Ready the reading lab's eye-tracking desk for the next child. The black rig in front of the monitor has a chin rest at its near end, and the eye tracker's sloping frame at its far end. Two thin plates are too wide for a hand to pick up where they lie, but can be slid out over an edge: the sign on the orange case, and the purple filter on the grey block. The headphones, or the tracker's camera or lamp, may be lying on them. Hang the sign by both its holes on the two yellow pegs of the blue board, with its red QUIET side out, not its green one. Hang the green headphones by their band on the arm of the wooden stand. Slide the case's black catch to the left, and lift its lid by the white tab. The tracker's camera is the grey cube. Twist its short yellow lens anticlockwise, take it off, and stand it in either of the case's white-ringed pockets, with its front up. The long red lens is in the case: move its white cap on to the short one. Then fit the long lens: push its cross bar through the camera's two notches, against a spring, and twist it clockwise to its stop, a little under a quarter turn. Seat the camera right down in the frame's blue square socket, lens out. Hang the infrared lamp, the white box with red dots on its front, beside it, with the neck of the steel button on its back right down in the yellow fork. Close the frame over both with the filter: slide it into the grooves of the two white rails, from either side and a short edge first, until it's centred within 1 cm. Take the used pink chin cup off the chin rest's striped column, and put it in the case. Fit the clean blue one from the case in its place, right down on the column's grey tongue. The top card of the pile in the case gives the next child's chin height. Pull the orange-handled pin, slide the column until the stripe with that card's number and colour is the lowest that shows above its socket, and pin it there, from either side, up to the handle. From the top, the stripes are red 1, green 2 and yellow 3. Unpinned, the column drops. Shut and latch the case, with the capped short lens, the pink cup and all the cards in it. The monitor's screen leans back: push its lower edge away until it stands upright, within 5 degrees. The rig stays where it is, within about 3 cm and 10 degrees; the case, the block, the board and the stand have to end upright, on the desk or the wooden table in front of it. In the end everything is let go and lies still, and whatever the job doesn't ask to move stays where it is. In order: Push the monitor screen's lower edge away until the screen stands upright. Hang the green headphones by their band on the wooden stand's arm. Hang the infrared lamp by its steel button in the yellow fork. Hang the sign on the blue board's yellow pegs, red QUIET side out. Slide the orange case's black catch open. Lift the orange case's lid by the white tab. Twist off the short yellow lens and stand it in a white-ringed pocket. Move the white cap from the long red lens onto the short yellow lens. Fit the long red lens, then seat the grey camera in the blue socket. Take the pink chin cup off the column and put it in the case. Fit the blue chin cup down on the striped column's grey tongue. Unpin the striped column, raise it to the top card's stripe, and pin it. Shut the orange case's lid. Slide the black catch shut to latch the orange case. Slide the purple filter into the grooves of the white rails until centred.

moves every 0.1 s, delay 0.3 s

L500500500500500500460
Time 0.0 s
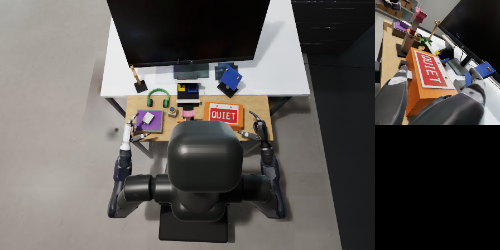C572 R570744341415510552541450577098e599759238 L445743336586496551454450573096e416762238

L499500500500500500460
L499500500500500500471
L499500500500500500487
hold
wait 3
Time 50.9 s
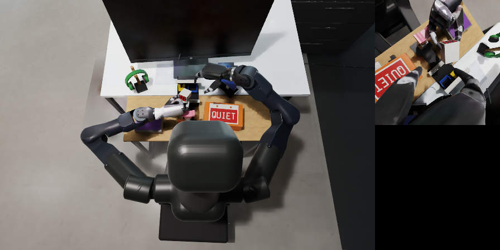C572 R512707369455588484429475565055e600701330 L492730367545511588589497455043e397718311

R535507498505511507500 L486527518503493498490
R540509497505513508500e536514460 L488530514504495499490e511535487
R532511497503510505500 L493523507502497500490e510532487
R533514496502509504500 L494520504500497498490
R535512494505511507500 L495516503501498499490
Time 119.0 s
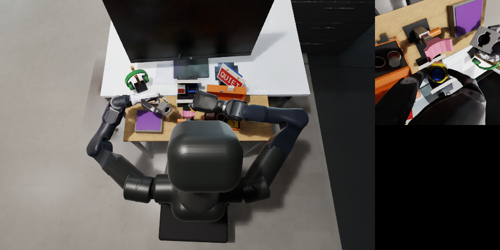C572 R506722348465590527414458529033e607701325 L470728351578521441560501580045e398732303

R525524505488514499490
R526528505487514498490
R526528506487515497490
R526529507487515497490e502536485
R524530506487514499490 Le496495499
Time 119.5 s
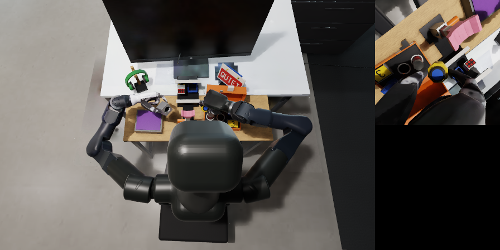C572 R518732352474595516424469557033e612707319 L470728351578522441560500580045e397732303

R512523502491509501490 Le496494499
R512525502491509500490e495534488
R516527504489511500490
R512521504492509501490
R513526503491508500490
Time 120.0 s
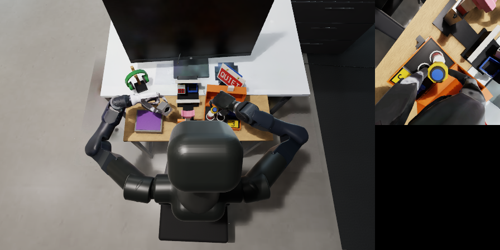C572 R530744355481598502438486577033e613719313 L470728351578521441560501580045e397730303

R516528505490510499490
R516524505491509499490e495520489
R511522502493507501490
R509521502494505500490
R509519503495505499490
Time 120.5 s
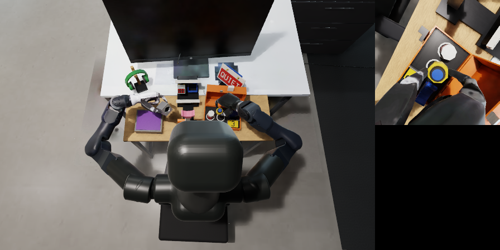C572 R539754358481598490452500588033e612729309 L470728351578521441560501580045e397730303

R506514502496504499490e493514494
R503512501e492517493
R498512499
R498511498
R499510500
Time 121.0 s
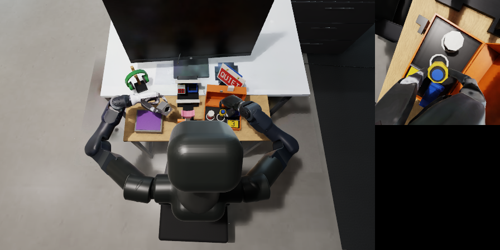C572 R543762360481597483461508592033e610734306 L470728351578521441560500580045e397730303

R499509501
R499509500e493514493
R499507500e492514494
R497505499
R498503499 Le497496499
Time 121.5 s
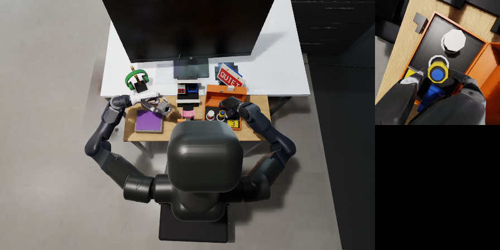C572 R543766360481597483461508592033e609738304 L470728351578521441560500580045e397730303

Le497496499
hold
hold
hold
hold
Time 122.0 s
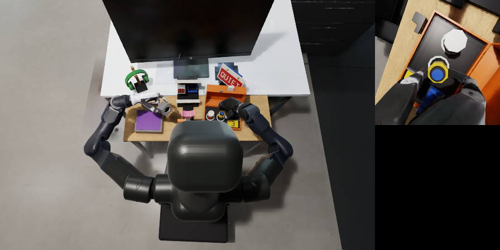C572 R543768360480596482461508592033e607741303 L470728351578521441560501580045e396729303

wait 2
R500506499500499501490
R500511497
R500510496
R500510497
R500509499
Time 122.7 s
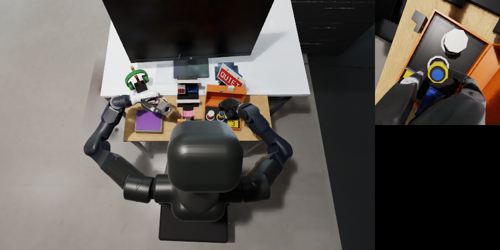C572 R543769360480597483459508591033e607742302 L470728351578522441560501580045e396729303

R499508499e494510495
R499507500e493510496
R498507500
R500507500
R500507501
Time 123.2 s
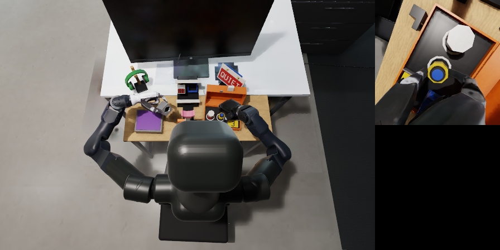C572 R543773359480597483459508591033e606745300 L470728351578521441560500580045e396729303

R500504501
hold
hold
hold
hold
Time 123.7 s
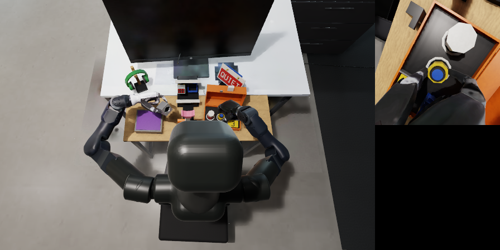C572 R543775359480596483459508591033e605746299 L470728351578521441560500580045e396729303

R500501500500499500522
R500501499500499500522
R500501500499500500518
R500500500500500500505
hold
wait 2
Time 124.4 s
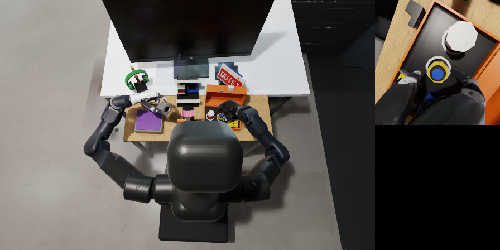C572 R544776359480596483459508591045e605746299 L470728351578521441560500580045e396729303

R501490502
R504481504
R503471502501498499510
R504464503503497498510
R497460499507492497507
R492459494509488496500
R487463494509485495500
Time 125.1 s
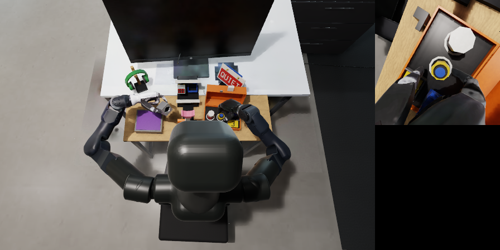C572 R544770358481596481457509590050e606744301 L470728351578521441560500580045e396729303

R486468498509485495500
R484477501508484496500e503472521
R483486503508483496500e503472519
R487496507507484495500
R487503509506485496500
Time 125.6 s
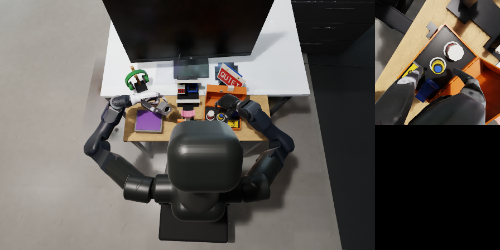C572 R538754356490599490439501579052e607735309 L470728351578521441560500580045e396729303

R490504506503491498500
R491507503501493499500e498491507
R493508504502493499500e500491506
R496509504501493498500
R497506505501495498500
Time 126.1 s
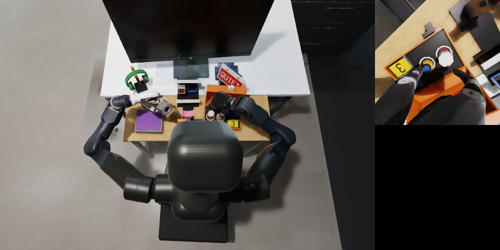C572 R532754357497600498422499563052e606729315 L470728351578521441560500580045e396729303

R498504503
R497504502501498500500
R497505502501497500500
R497507502501496499500
R497507503501497499500e499496504
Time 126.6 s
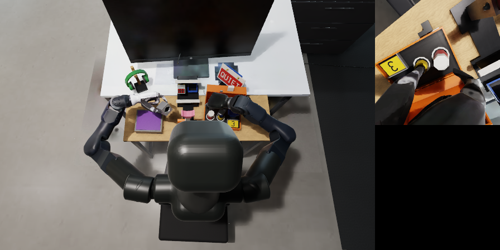C572 R530757358499600499417500556052e605727317 L470728351578521441560500580045e396729303

R497504502e500495503
hold
hold
hold
hold
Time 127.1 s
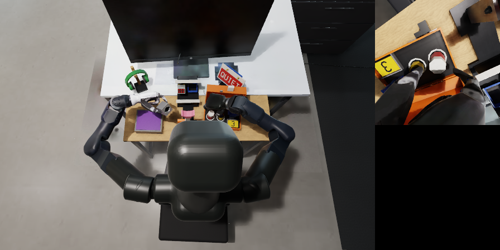C572 R528760359499600500414499551052e604727317 L470728351578521441560500580045e396729303

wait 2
R501507501
R501513501
R501515500
R501514498
R500511498e502498500
R499510498e502496501
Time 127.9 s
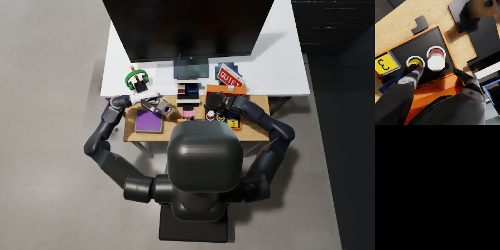C572 R528761360499600502415499552052e604727317 L470728351578521441560500580045e396729303

R500509499
R501507502
R501507502
R500505500500499500460
R500503499500499500460
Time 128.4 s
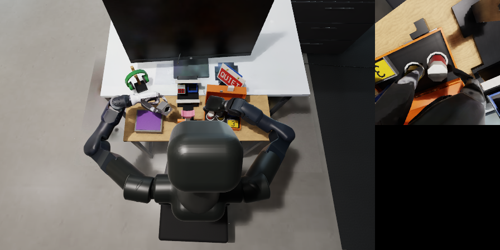C572 R528767359499600500414499551052e605728317 L470728351578521441560500580045e396729303

R500501499500500500470
R500501499500500500472
R500502499500500499472
R500501499500500499472
hold
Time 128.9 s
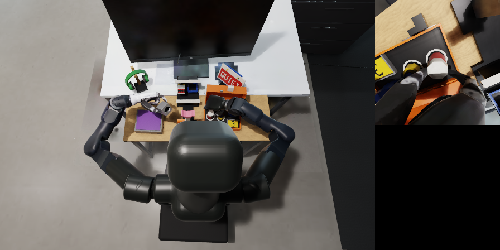C572 R528768360499600501414499551033e605728317 L470728351578521441560500580045e396729303

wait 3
R500492500
R500484499
R509481501500503501490
R519481504501506501490
R526491503501507500490
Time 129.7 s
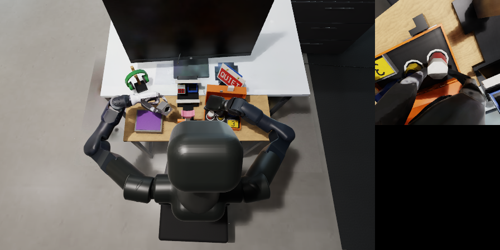C572 R529767359501600500414500551033e605727316 L470728351578521441560500580045e396729303

R523499500500505500490
R519503497500504501490
R514503497500503501490
R510502498e510493494
R507501500e508493496
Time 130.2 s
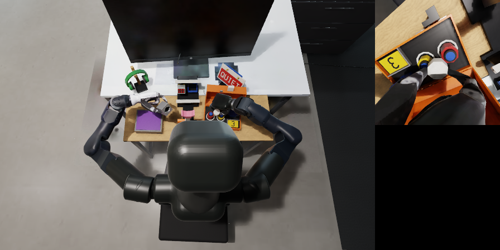C572 R537763360501600501418500558033e611724313 L470728351578521441560500580045e396729303

R507502500
R506502500
R506503500
R506504499
R505502500
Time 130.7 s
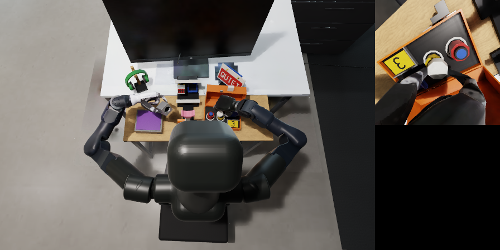C572 R541765359500600501420500560033e614723310 L470728351578521441560500580045e396729303

R503500501
R501499501
R500498501
R500498501
hold
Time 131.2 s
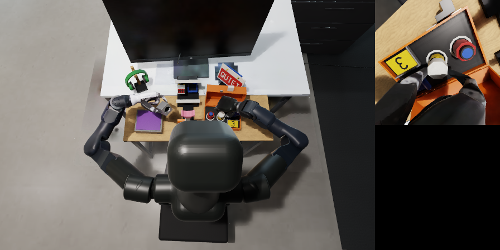C572 R543766358500600500420500560033e615723309 L470728351578521441560500580045e396729303

hold
hold
R502501501500500501490
R503502502500500502490
R503505501
R501507500
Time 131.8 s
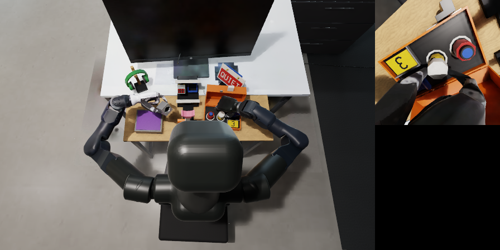C572 R543766358500600501419499559033e616723308 L470728351578521441560500580045e396729303

R501507500
R501507501e501495502
R500505500e502493502
R500503498
R500499502
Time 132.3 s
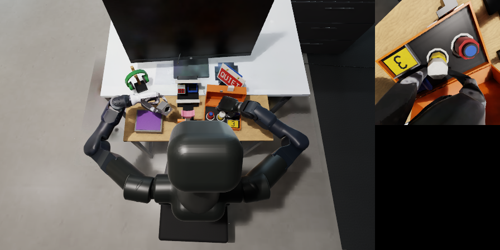C572 R544769359498600501420498559033e616724307 L470728351578521441560500580045e396729303

R499500502
R500500503
R501501502
R501501499e502493502
R500501497e503492501
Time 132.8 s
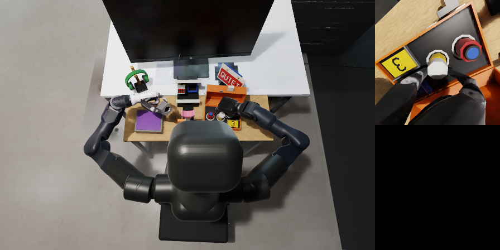C572 R544770359498600501420498560033e617722308 L470728351578521441560500580045e396729303

R501500499
R499499501
R498502501
R499504501
R499504500
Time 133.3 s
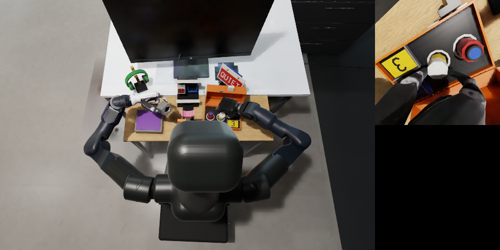C572 R545771359498600501419498559033e617721308 L470728351578521441560500580045e396729303

R500503500
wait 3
R500501500500500500523
R500501500500500500523
R500501501500500500516
R499500500500500500505
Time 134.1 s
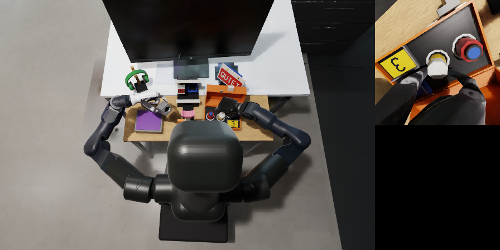C572 R544771359498600501420498559033e617721308 L470728351578521441560500580045e396729303

hold
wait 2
R500489499
R500479499
R494473501500499499510
R489469504501499498510
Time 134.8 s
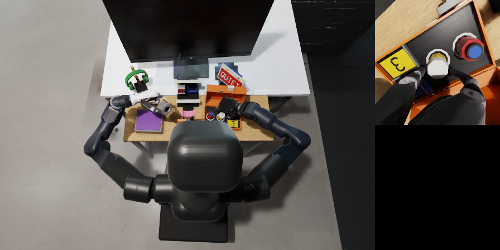C572 R544771359498600501420498560045e617720309 L470728351578521441560500580045e396729303

R479479505501497499506
R475490505501496500500
R475497504500497500500
R480500502499498500500
R485500502
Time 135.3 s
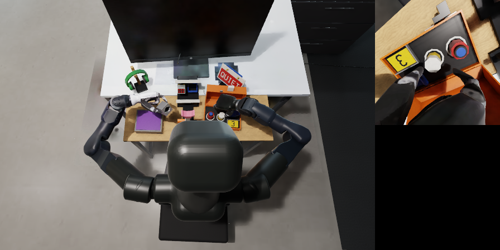C572 R540762359501600500418500557051e615717313 L470728351578521441560500580045e396729303

R490502502500498500500
R493504501
R493505500501498500500
R493505500
R493505500500498501500
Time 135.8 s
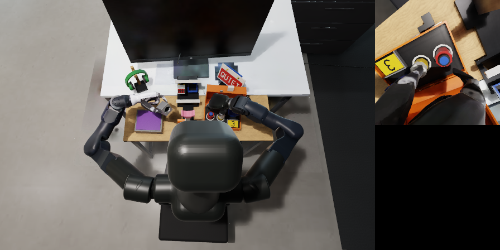C572 R532763360500600499416501555051e609718318 L470728351578521441560500580045e396729303

R493505499
R496504499500498500500
R498502500
hold
hold
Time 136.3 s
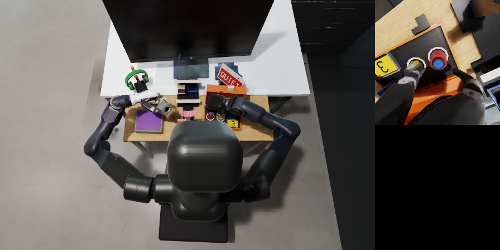C572 R529764360500600501415500552051e607720319 L470728351578521441560500580045e396729303

hold
hold
R499507499500499501500
R498513499500497501500
R498516497
R499513497499498499500
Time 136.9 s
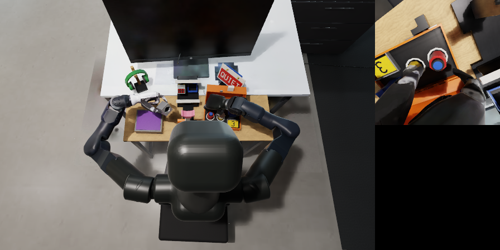C572 R529765360500600501414499551052e607720319 L470728351578521441560500580045e396729303

R499510498
R499509499
R500509499
R500509498e501497500
R500509499e501496501
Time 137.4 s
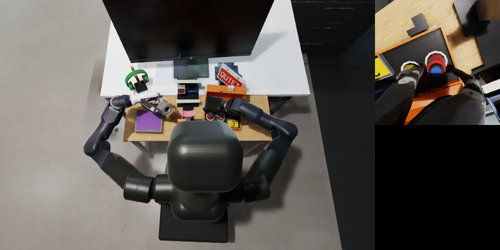C572 R528770360500600501412499548052e606723319 L470728351578521441560500580045e396729303

R502506500
R501500503500501501460
R501499502500501501460
R501499501500501500471
R501499501500501500471
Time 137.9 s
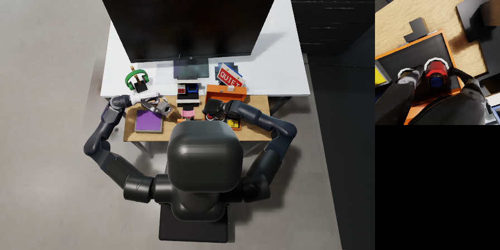C572 R527775358500600500412500547042e605723319 L470728351578521441560500580045e396729303

R501499501500501500471
hold
hold
hold
hold
R501490500
